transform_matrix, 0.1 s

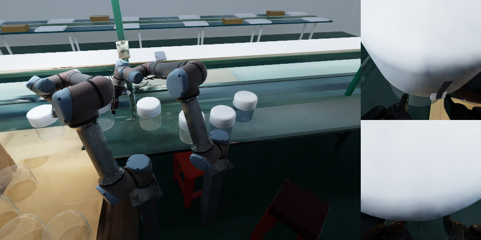R 476 272 229, -15 39 -91, 99 -1 -17, 61. L 469 444 241, -11 -56 -82, -99 1 13, 60. Camera -662 319 969, 72 -33 -61, -41 -91 0
right matrix: 0.079 0.985 -0.152 0.476 0.921 -0.014 0.389 0.272 0.381 -0.171 -0.908 0.229; gripper: 0.061
left matrix: 0.061 -0.992 -0.110 0.469 -0.825 0.012 -0.565 0.444 0.562 0.125 -0.818 0.241; gripper: 0.060

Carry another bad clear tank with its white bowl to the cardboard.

right matrix: 0.069 0.987 -0.149 0.481 0.916 -0.003 0.402 0.294 0.396 -0.164 -0.903 0.219; gripper: 0.060
left matrix: 0.062 -0.992 -0.113 0.471 -0.821 0.014 -0.571 0.463 0.568 0.128 -0.813 0.231
